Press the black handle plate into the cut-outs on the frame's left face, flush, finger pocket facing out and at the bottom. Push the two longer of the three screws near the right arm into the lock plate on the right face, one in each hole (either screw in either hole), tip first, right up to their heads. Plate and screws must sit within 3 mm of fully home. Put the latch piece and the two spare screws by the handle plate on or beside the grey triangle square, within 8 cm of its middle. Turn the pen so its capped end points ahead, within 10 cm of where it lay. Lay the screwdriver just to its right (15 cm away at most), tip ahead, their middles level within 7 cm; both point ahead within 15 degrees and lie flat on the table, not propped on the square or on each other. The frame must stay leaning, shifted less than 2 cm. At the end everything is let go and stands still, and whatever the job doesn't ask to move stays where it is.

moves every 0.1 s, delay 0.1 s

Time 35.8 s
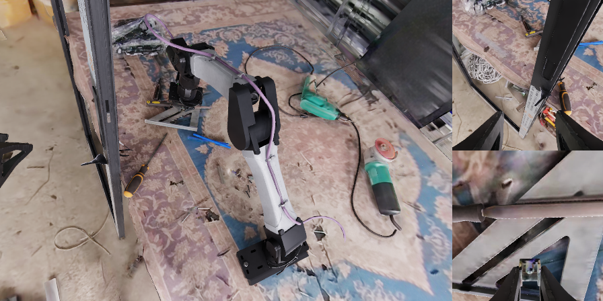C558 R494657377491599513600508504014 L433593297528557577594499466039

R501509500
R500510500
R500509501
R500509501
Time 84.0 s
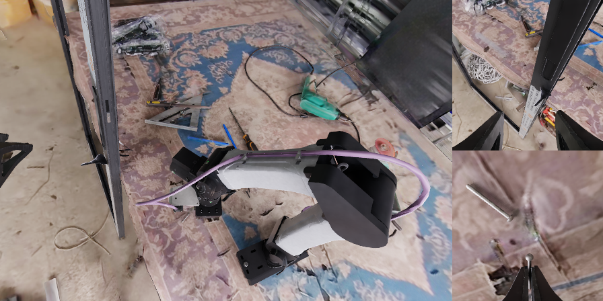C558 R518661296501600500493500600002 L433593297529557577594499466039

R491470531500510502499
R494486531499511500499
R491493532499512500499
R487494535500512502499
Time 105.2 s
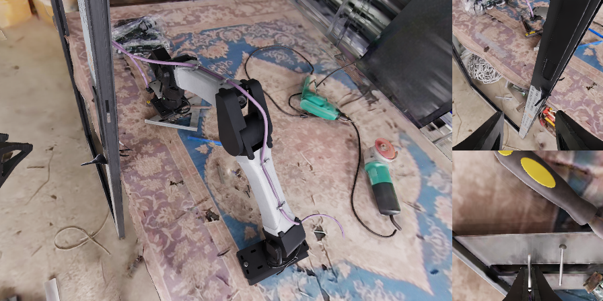C558 R482662372485598516574500567002 L433593297529557577594499466038

R503501503
R503501503
R503501502
R502500502
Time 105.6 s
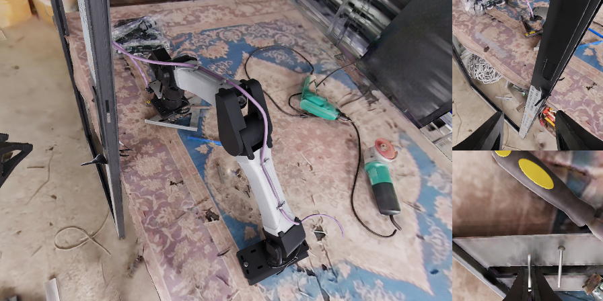C558 R482662372485597517574500567002 L433593297529557577594499466038

R502500502
R502500502
R502500502
R502500502
R502500502
R502500502
R502500502
R502500502
R501500501
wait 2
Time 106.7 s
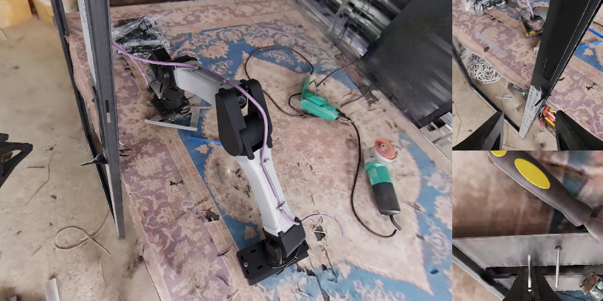C558 R482662373486597517574499567002 L433593297529557577594499466038

R500500501500500500514
R500499501500500500511
R500499501500500500508
hold
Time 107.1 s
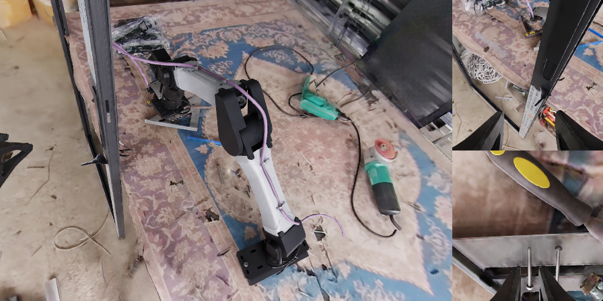C558 R482663373486598517574499567013 L433593297529557577594499466038

R500498501
R500498501
R500498501
R500498501
R500498501
R500498501
R500498501
R500498501
R500498501
R499498500
R499498500
R499498500
R499498500
R499498500
R499498500
R499498500
R499498500
R499498500
R499498500
R499498500
R499498500
R499498500
R499498500
R499498500
R499498500
R499498500
R499498500
R499489500
R499480500
R499464500
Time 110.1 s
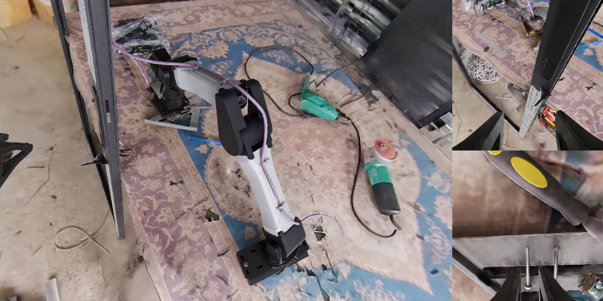C558 R483662373486598517574499567013 L433593297529557577594499466038

R500452499
R512455489497502499500
R525465477494504497500
R538482466491506495500
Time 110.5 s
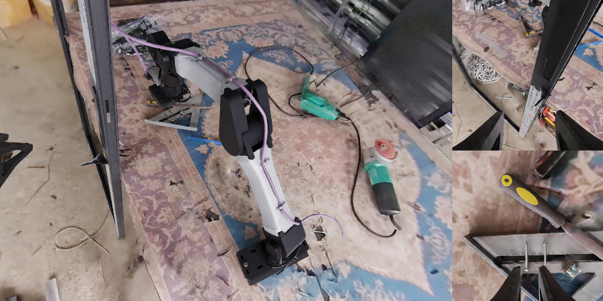C558 R482650374485597519575498566013 L433593297529557577594499466038

R543486465491508495500
R541487468493508497500
R527487479496506499500
R526489480497506500500
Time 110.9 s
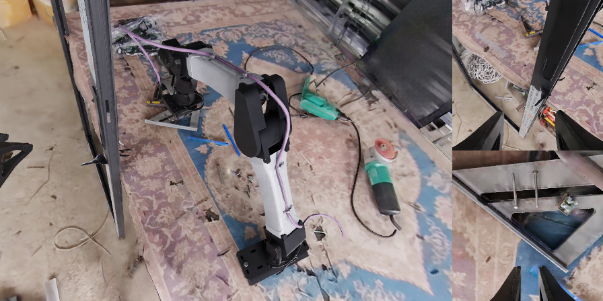C558 R495650363494599508579500561013 L433593297529557577594499466038

R527490478496507500500
R534492471495508499500
R525489480497506501500
R524489480497506501500
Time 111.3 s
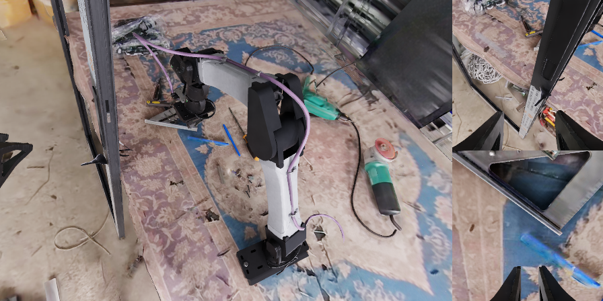C558 R505650356498600503583500556013 L433593297529557577594499466038

R525491478496506500500
R532494471494507499500
R525493477496506500500
R526492476496506500500
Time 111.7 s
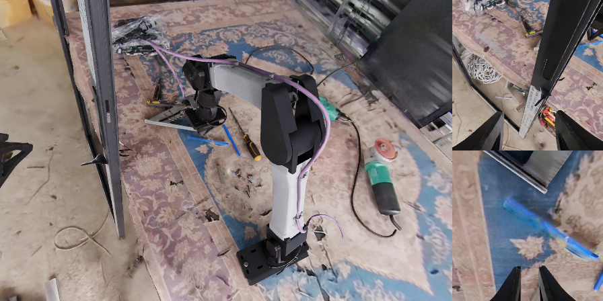C558 R513650350501600498586500551013 L433593297529557577594499466038

R527493473495507500500
R533495468493508499500
R525494475495506500500
R525495474495506500500
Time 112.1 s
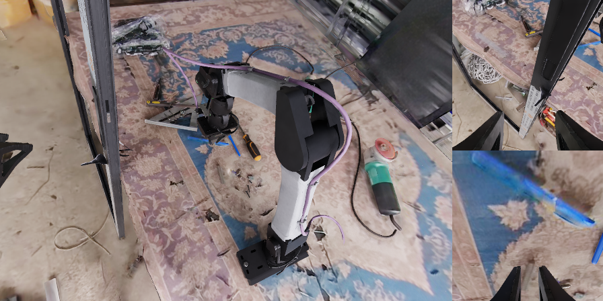C558 R523651343503600493589500545013 L433593297529557577594499466038

R528495470494506499500
R534497465492507499500
R526495473494506499500
R526496472493506499500
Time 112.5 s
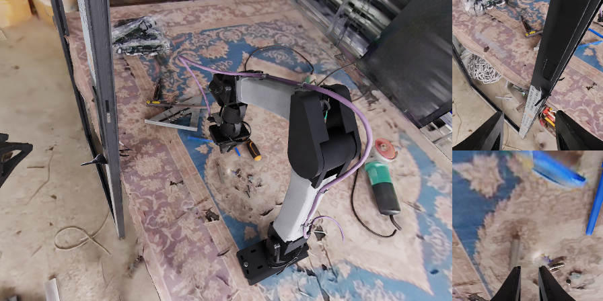C558 R532651336505599487592500539013 L433593297529557577594499466038

R528497469492506499500
R534498462491506498500
R528496469493505498500
R527497469493504498500
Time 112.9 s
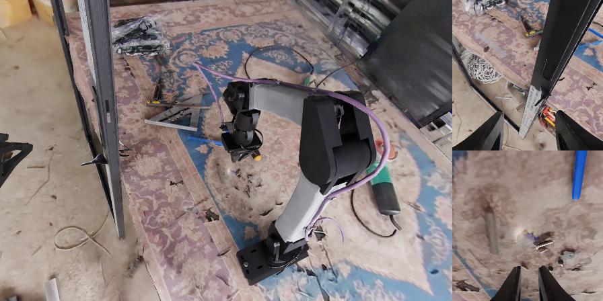C558 R541652329506598481595500531013 L433593297529557577594499466038

R526500469492504498500
R529502466492504498500
R523500473493502499500
R514504480495500499500
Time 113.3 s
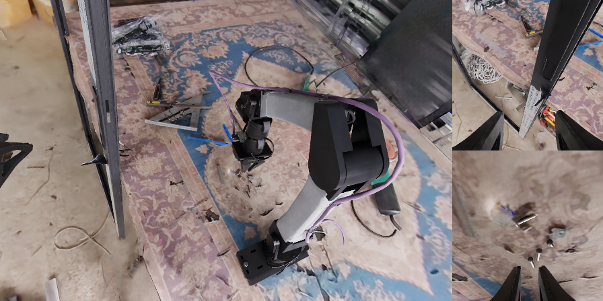C558 R549653322507596475597500525013 L433593297529557577594499466038

R508509486497498500500
R507513487497498500500
R507513489
R505511492
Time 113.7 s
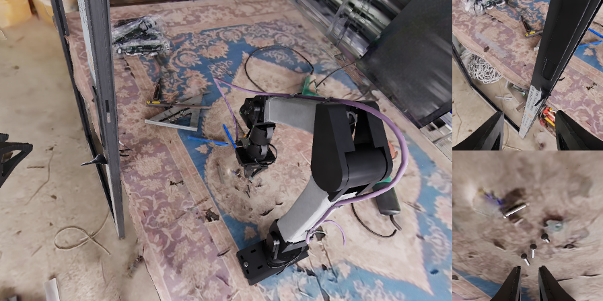C558 R551656319507596473597500524013 L433593297529557577594499466038

R504511492
R503512492497499499500
R504512491497499499500
R504512491497499499500
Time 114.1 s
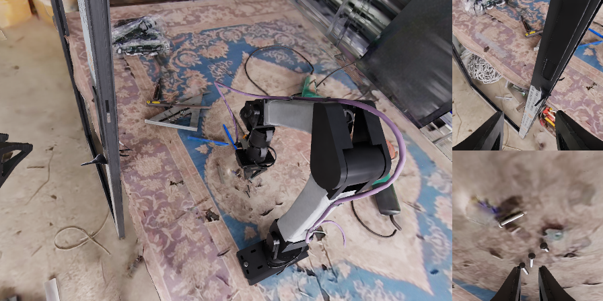C558 R551659320506596473597500524013 L433593297529557577594499466038

R503510491
R503507491
R503504491
R503503490497499499500
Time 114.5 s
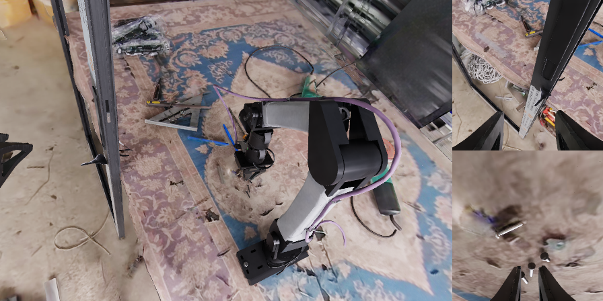C558 R551661320506596473597500524013 L433593297529557577594499466038

R504502490497499499500
R504502489497499499500
R503502489497499499500
R503502489496499499500
R503502490497499500500
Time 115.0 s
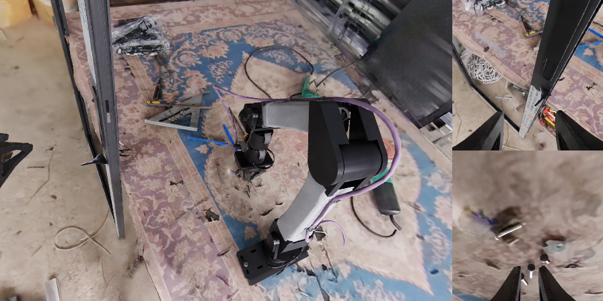C558 R551661320507596474597500524013 L433593297529557577594499466038

R503501490497499500500
R503501490497499500500
R503501489496499499500
R503501489496499499500
R503501489496499499500
R503501489496499500500
R503501489496499499500
R503501490497499499500
R503501490497499500500
R503501490497499500500
R503501491497499500500
R502500493
R502500493
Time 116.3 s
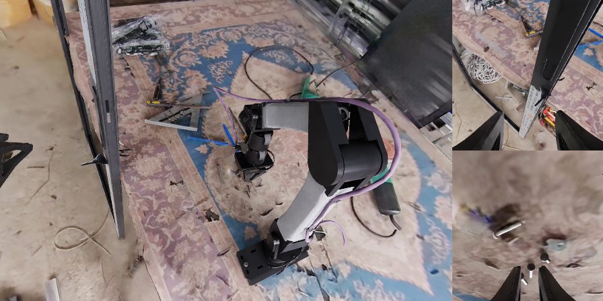C558 R552662319507596473597500524013 L433593297529557577594499466038

R502500493
R502500493
R502500493
R502500493
R502500494
R501499495
R501499496
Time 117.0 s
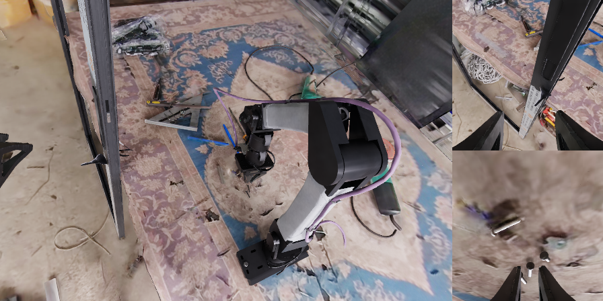C558 R552662318507596472597500525013 L433593297529557577594499466038

R500499497
R500499497
R500499498
R500498498
R501501496
R502504495
R502503496
R501505499
R500507502
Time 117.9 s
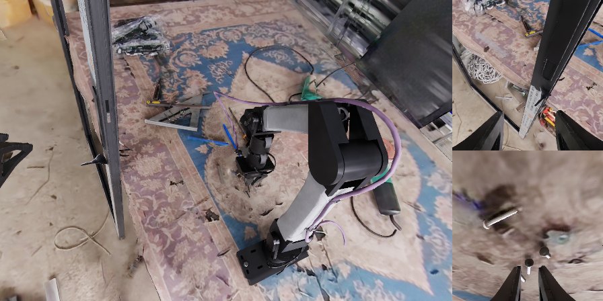C558 R553663316507595470597500525013 L433593297529557577594499466038

R499507503
R499505503
R499503504
R499502504
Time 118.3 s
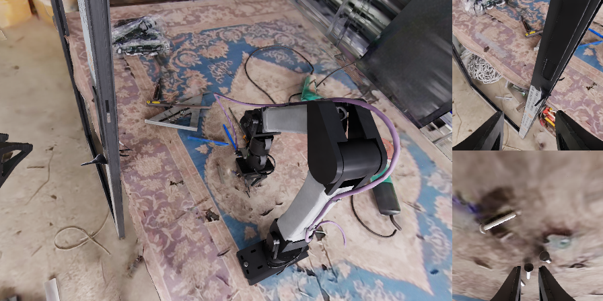C558 R553664316507595470597500525013 L433593297529557577594499466038

R499502503
R499502503
R499502503
R499502503
R499502503
R499502503
R499501502
hold
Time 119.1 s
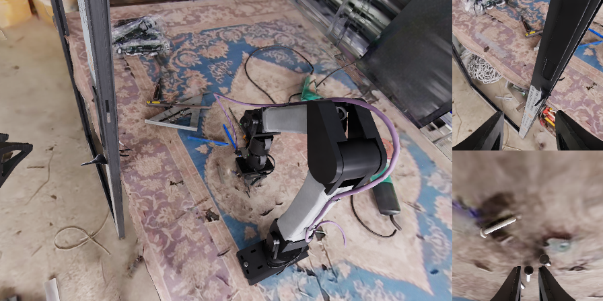C558 R553664316507595471597500525013 L433593297529557577594499466038

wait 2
R500503501
R499505501
R499505501
R500503500
